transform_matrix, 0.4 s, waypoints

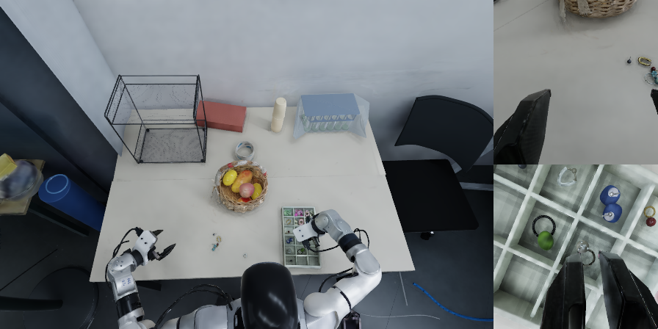R 251 -179 40, -15 36 -92, 94 35 -2, 10. L 249 304 144, 61 -61 -50, -70 -71 1, 63. Camera 23 56 1056, 48 -3 -88, -4 -100 1
right matrix: -0.312 0.938 -0.154 0.251 0.868 0.347 0.356 -0.179 0.387 -0.023 -0.922 0.040; gripper: 0.010
left matrix: 0.362 -0.703 0.612 0.249 -0.351 -0.711 -0.609 0.304 0.864 0.005 -0.504 0.144; gripper: 0.063

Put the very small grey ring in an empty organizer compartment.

right matrix: -0.308 0.941 -0.143 0.253 0.869 0.339 0.359 -0.180 0.386 -0.014 -0.922 0.031; gripper: 0.000
left matrix: 0.361 -0.703 0.613 0.249 -0.349 -0.711 -0.610 0.304 0.865 0.006 -0.502 0.144; gripper: 0.064
